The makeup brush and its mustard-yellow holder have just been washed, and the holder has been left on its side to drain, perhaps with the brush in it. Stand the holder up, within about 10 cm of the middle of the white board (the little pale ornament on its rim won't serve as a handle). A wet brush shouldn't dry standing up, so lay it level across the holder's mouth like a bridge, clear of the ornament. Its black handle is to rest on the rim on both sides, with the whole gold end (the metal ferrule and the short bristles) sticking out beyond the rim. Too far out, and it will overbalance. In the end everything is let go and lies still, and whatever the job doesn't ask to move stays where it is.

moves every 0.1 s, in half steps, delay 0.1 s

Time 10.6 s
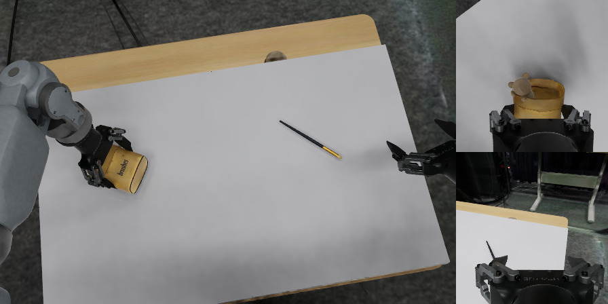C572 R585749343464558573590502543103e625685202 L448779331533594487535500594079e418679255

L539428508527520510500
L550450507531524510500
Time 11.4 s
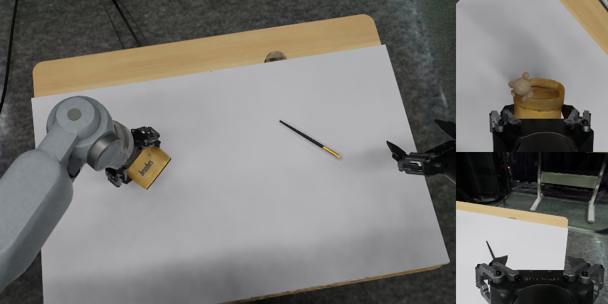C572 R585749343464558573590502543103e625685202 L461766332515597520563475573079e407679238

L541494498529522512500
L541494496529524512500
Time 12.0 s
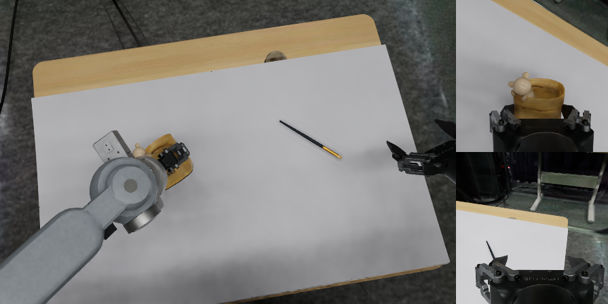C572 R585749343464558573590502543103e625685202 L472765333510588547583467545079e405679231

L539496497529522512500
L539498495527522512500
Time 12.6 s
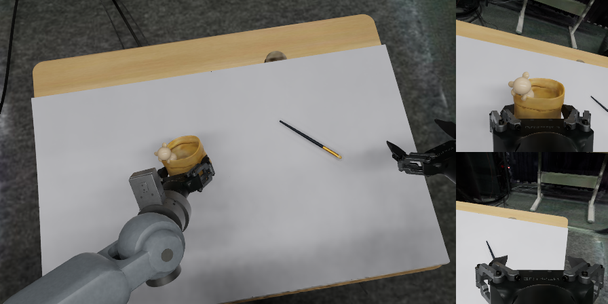C572 R585749343464558573590502543103e625685202 L483763333512570570595471513079e406681226

L535502497527522512500
L535502497527522512500
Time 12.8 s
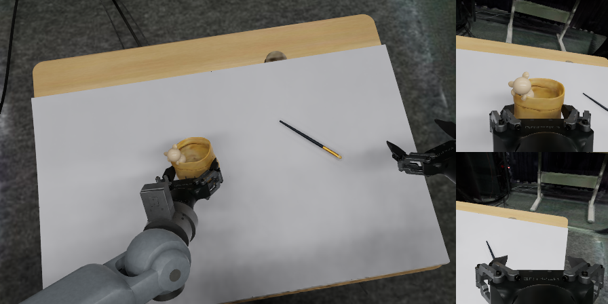C572 R585749343464558573590502543103e625685202 L486763333514565575596474505079e406681225

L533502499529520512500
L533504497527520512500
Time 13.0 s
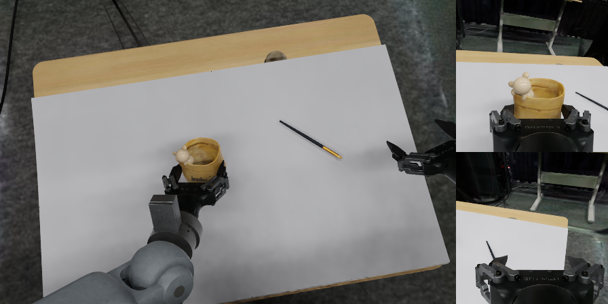C572 R585749343464558573590502543103e625685202 L490762333519555581597479492079e407682225

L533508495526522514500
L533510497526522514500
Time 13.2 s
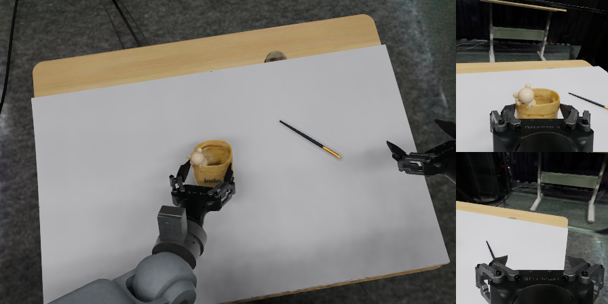C572 R585749343464558573590502543103e625685202 L494762333523547585597485482077e408683225

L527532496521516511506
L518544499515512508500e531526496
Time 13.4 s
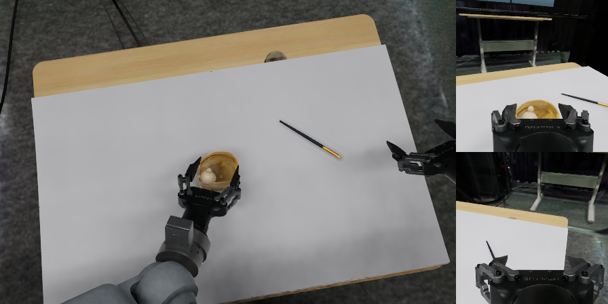C572 R585749343464558573590502543103e625685202 L498763333527540588596492474075e410685226

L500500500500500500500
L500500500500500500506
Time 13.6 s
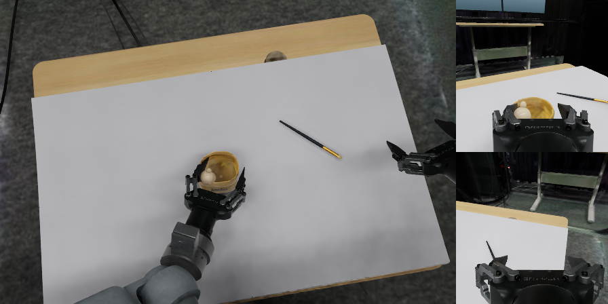C572 R585749343464558573590502543103e625685202 L500765333530537588595494470073e413687226

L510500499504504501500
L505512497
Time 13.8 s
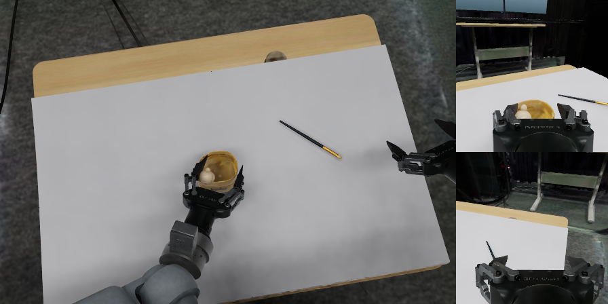C572 R585749343464558573590502543103e625685202 L500764334530536589595494471072e412687225

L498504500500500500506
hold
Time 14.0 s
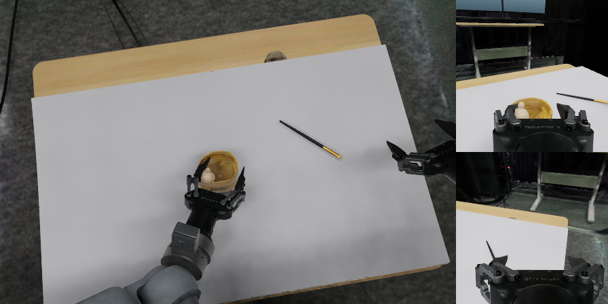C572 R585749343464558573590502543103e625685202 L501765333530536588595494470069e413687225

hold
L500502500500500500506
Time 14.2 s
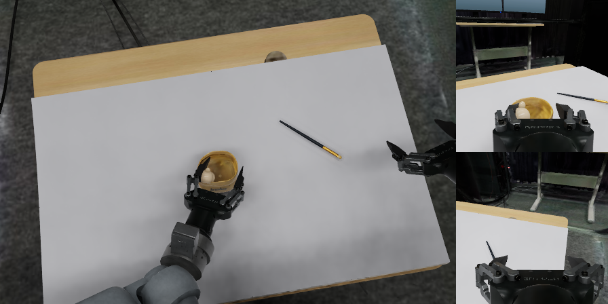C572 R585749343464558573590502543103e625685202 L501765334530536588595494470067e413687225

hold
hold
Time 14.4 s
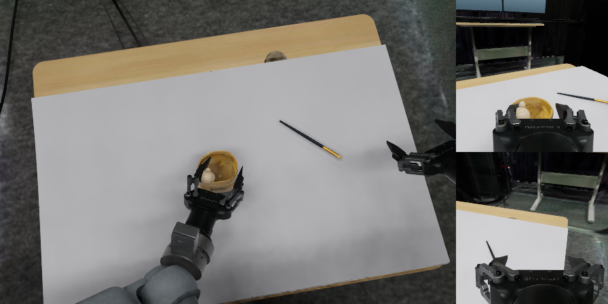C572 R585749343464558573590502543103e625685202 L501765334530536588595494470065e413687225

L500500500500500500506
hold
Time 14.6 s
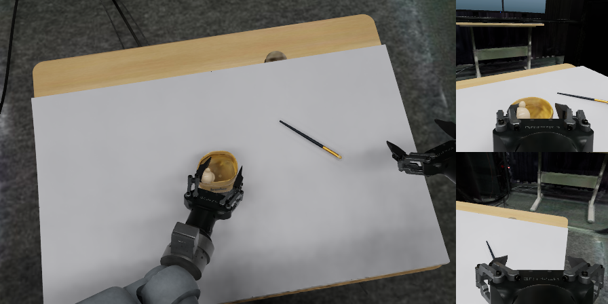C572 R585749343464558573590502543103e625685202 L501765334530536588595495470063e413687225

hold
L500500498500500500506
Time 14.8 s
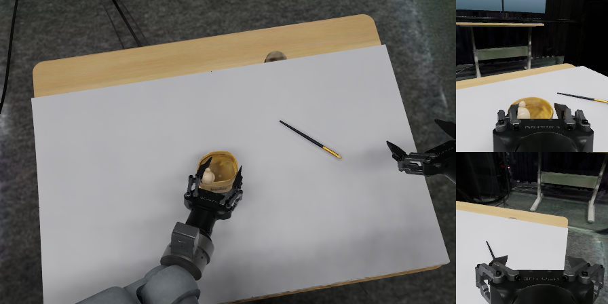C572 R585749343464558573590502543103e625685202 L501765334530536588595495470061e413687225

hold
hold
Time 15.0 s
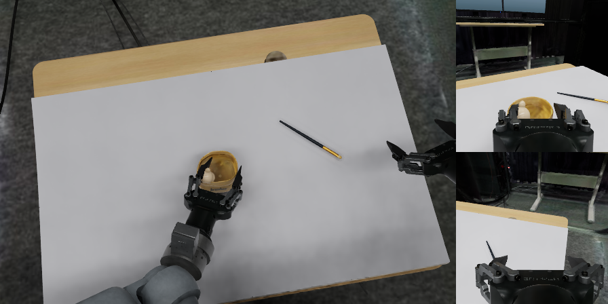C572 R585749343464558573590502543103e625685202 L501765333530536588595494470059e413687225

L500500500500500500506
L500500500
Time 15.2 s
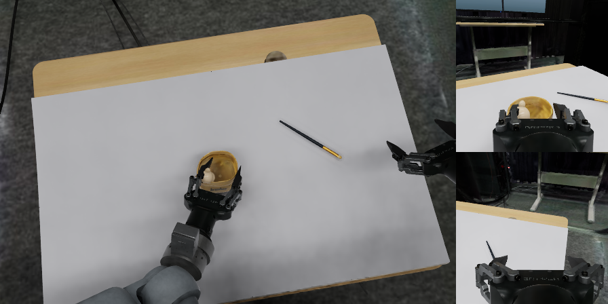C572 R585749343464558573590502543103e625685202 L501765333530536588595494470057e413687225

hold
L500498500500500500506
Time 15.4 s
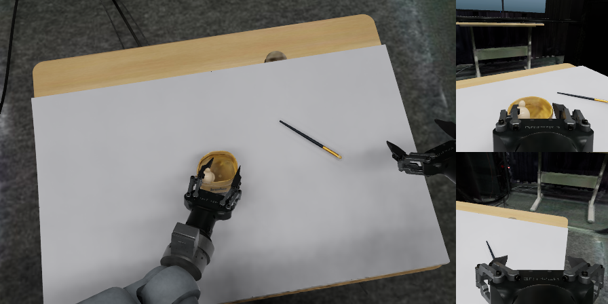C572 R585749343464558573590502543103e625685202 L501765333530536588595494470055e413687225

L500498500
L500500500
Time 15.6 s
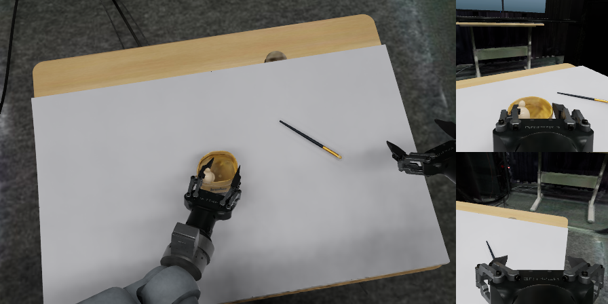C572 R585749343464558573590502543103e625685202 L501765333530536588595494470053e413687225

L500500500500500500506
hold
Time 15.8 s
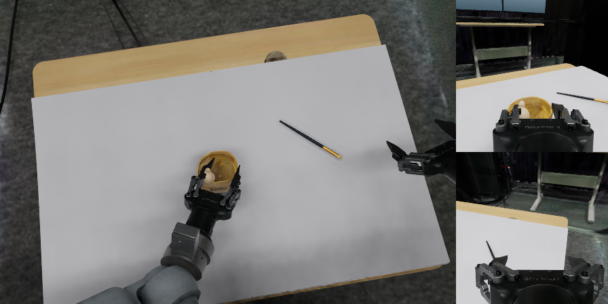C572 R585749343464558573590502543103e625685202 L501765333530536588595494470051e413687225

hold
L500500500500500500506
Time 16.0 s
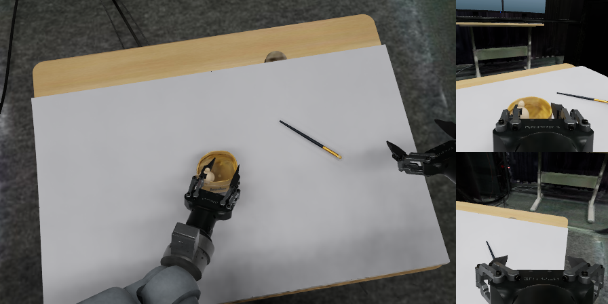C572 R585749343464558573590502543103e625685202 L501765333530536588595494470049e413687225

hold
hold
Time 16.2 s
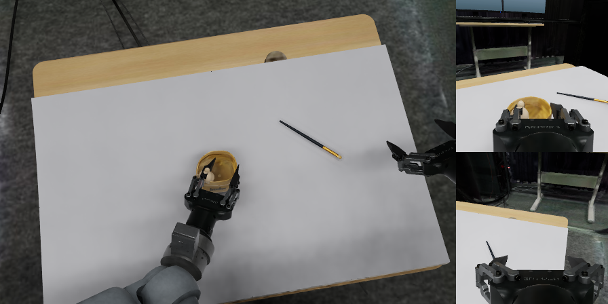C572 R585749343464558573590502543103e625685202 L501765333530536588595494470048e413687225

L500500500500500500506
hold
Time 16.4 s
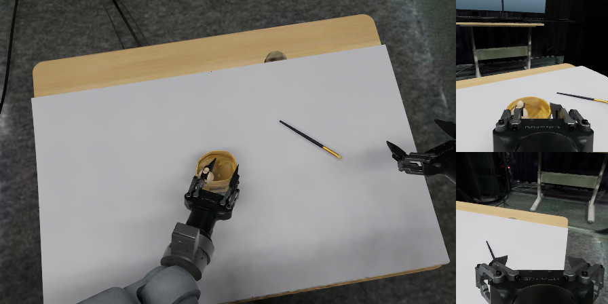C572 R585749343464558573590502543103e625685202 L501765333530536588595494470045e413687225

hold
L500500500500500500506
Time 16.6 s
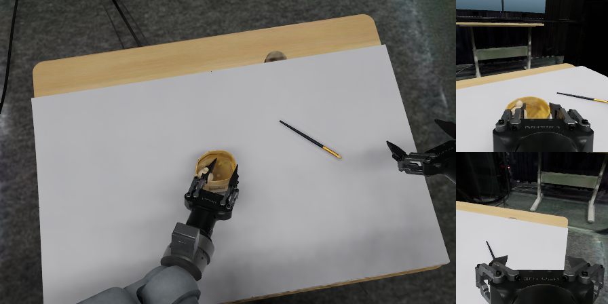C572 R585749343464558573590502543103e625685202 L501765333530536588595494470043e413687225

hold
hold
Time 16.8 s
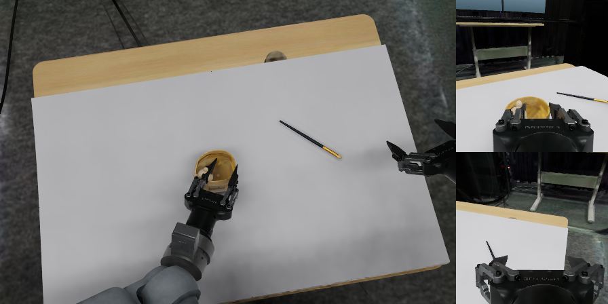C572 R585749343464558573590502543103e625685202 L501765333530536588595494470042e413687225

L500500502500500500506
hold
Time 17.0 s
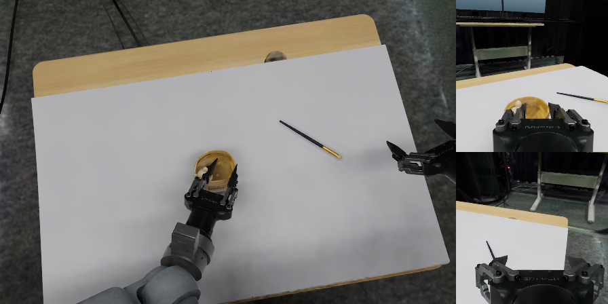C572 R585749343464558573590502543103e625685202 L501765333530536588595494470039e413687225

hold
L500500500500500500506
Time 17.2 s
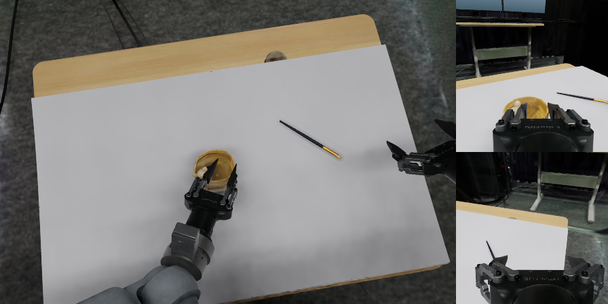C572 R585749343464558573590502543103e625685202 L501765333530536588595494470037e413687225

hold
hold
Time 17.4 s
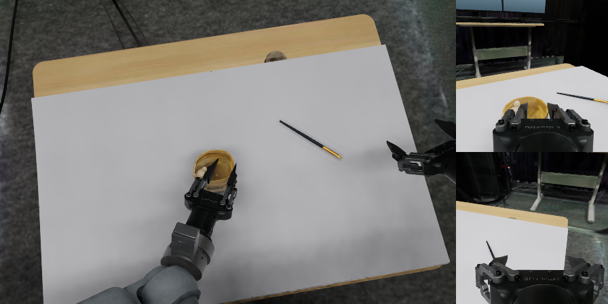C572 R585749343464558573590502543103e625685202 L501765333530536588595494470035e413687225

L500500500500500500506
hold
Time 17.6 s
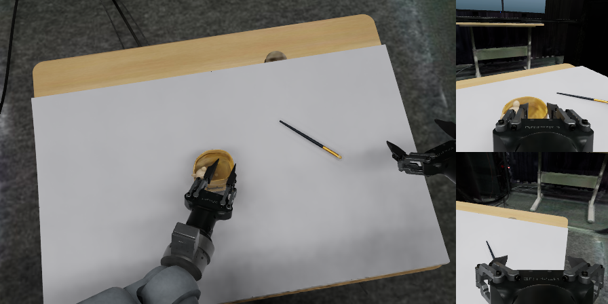C572 R585749343464558573590502543103e625685202 L501765333530536588595494470033e413687225

hold
L500500500500500500506
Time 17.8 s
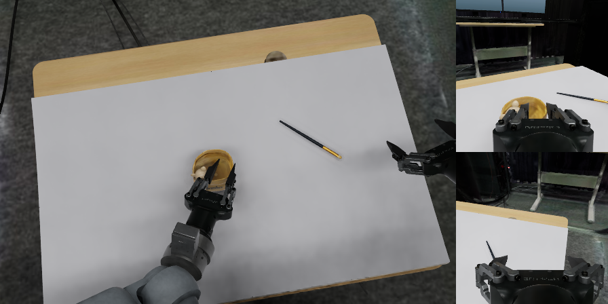C572 R585749343464558573590502543103e625685202 L501765333530536588595494470031e413687225

hold
hold
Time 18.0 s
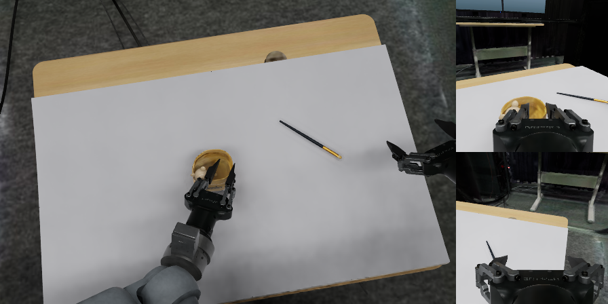C572 R585749343464558573590502543103e625685202 L501765333530536588595494470030e413687225

L500500500500500500506
hold
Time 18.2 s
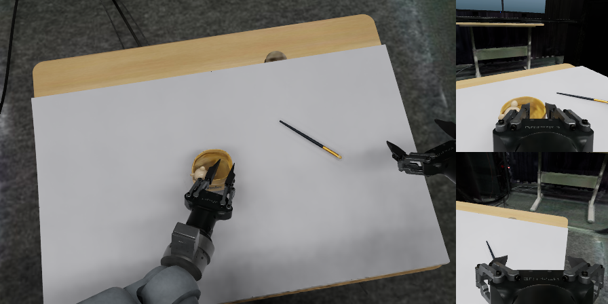C572 R585749343464558573590502543103e625685202 L501765333530536588595494470027e413687225

hold
L500500500500500500506
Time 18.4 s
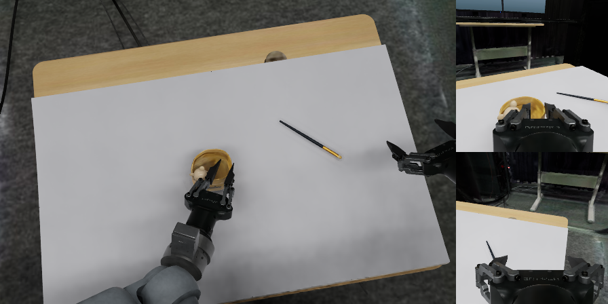C572 R585749343464558573590502543103e625685202 L501765333530536588595494470025e413687225

hold
hold
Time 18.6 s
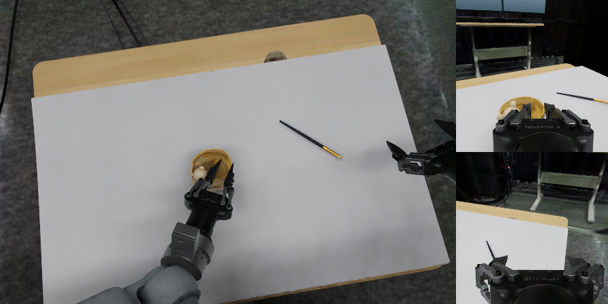C572 R585749343464558573590502543103e625685202 L501765333530536588595494470023e413687225

L500500500500500500506
hold
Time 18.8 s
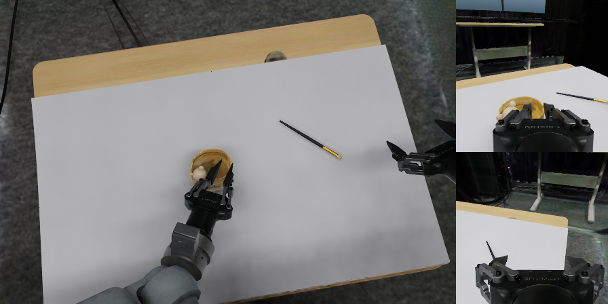C572 R585749343464558573590502543103e625685202 L501765333530536588595494470022e413687225

hold
L500500500500500500506
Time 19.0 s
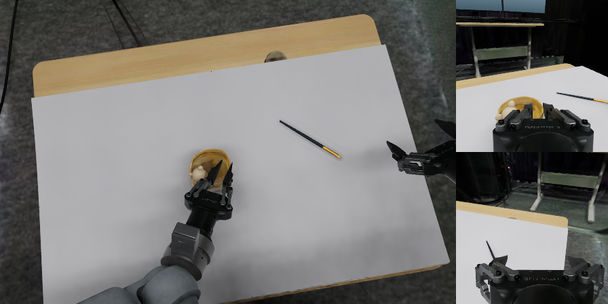C572 R585749343464558573590502543103e625685202 L501765333530536588595494470019e413687225

hold
hold
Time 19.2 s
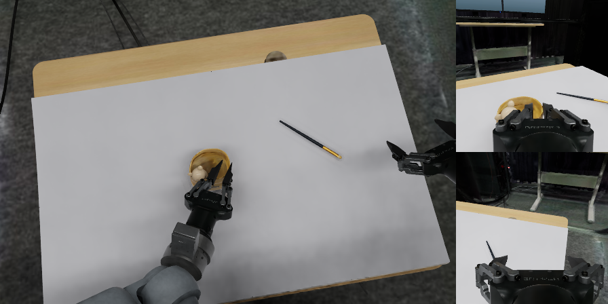C572 R585749343464558573590502543103e625685202 L501765333530536588595494470017e413687225

L500500500500500500506
hold
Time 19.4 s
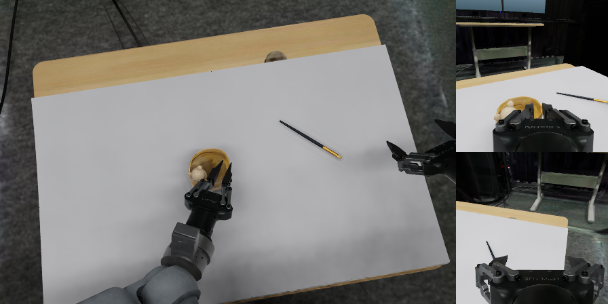C572 R585749343464558573590502543103e625685202 L501765333530536588595494470016e413687225

hold
L500500500500500500506
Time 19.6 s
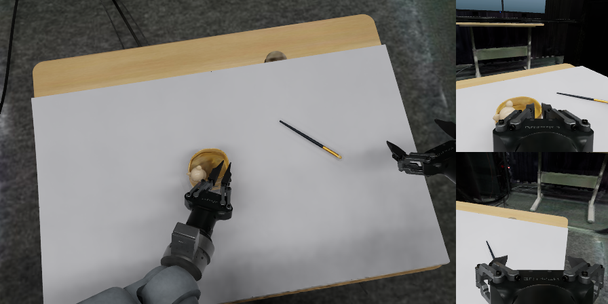C572 R585749343464558573590502543103e625685202 L501765333530536588595494470013e413687225

hold
hold
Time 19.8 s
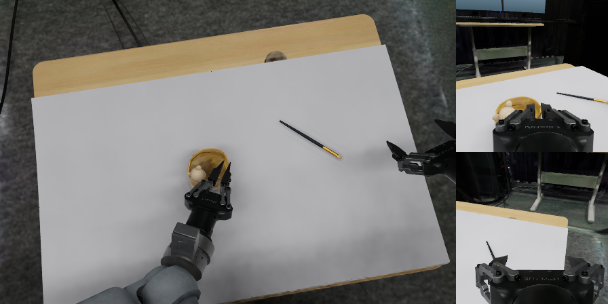C572 R585749343464558573590502543103e625685202 L501765333530536588595494470012e413687225

L500500500500500500506
hold
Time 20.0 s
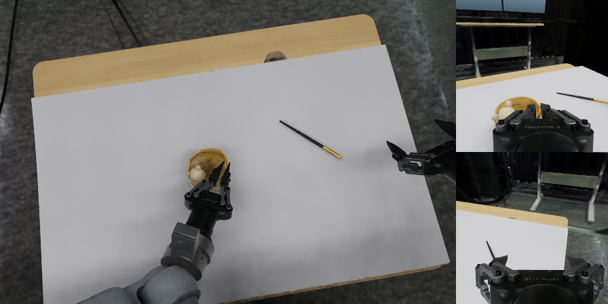C572 R585749343464558573590502543103e625685202 L501765333530536588595494470010e413687225

hold
L500500500500500500506
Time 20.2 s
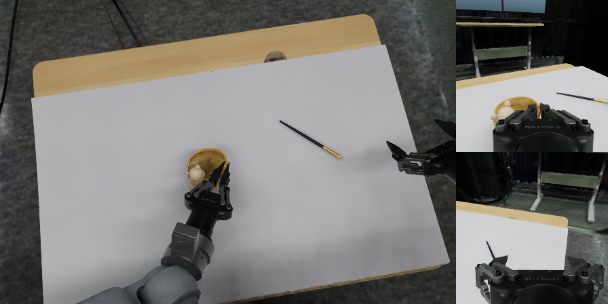C572 R585749343464558573590502543103e625685202 L501765333530536588595494470008e413687225

hold
hold
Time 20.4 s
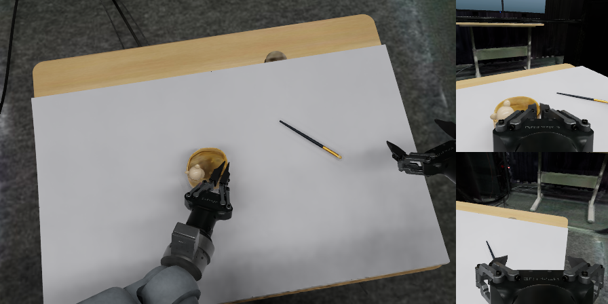C572 R585749343464558573590502543103e625685202 L501765333530536588595494470008e413687225

hold
L500500500500500500506
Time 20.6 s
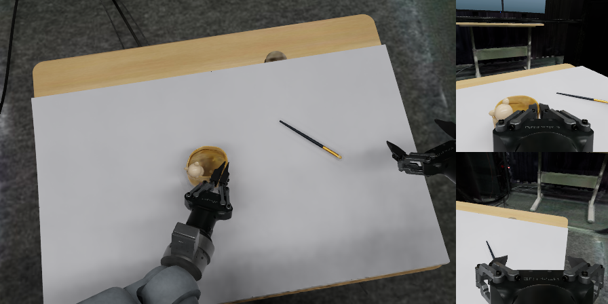C572 R585749343464558573590502543103e625685202 L501765333530536588595494470006e413687225

hold
hold
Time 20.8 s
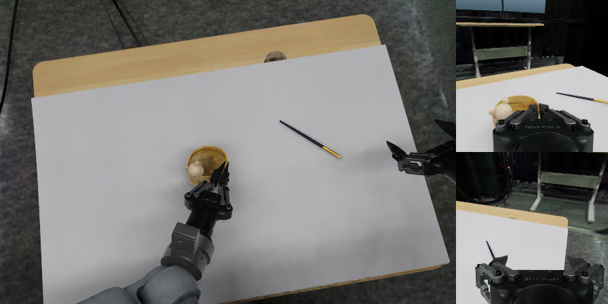C572 R585749343464558573590502543103e625685202 L501765333530536588595494470005e413687225

hold
R473514504495488495460 L500500500500500500515
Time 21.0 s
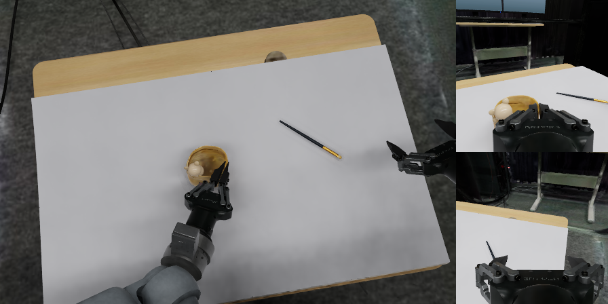C572 R585749343464558573590502543103e625685202 L501765333530536588595494470005e413687225

R446528509488478488460 L500500500500500500515
R437530513486474486460 L500500500500500500511
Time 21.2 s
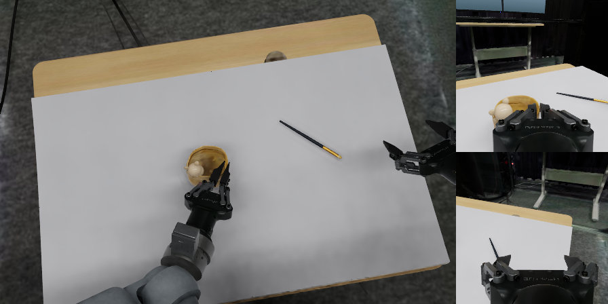C572 R581751344462562569588501547083e626685206 L501765333530536588595494470012e413687225

R434530513486474486460
R437532513486474486465 L495474489
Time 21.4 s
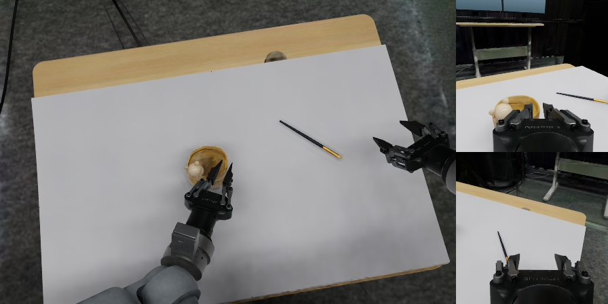C572 R574754345459568562583500555055e629686213 L501765333530536588595494470019e413687225

R436532513486472486478e523498596 L491446479
R443530514488476486492e517494593 L489438462
